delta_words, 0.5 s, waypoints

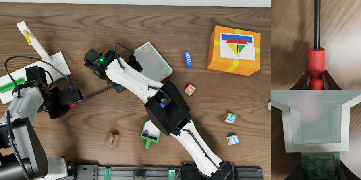R -31 869 337, 24 95 19, 58 2 -82, 30. L -253 858 225, 21 97 9, 45 -1 -89, 16. Camera 892, 2 95 33, 100 -2 0

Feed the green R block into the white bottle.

R right 1 up 1 away 1 tipaway 1 tipright 1 close 30 L left 1 tipaway 0 close 16
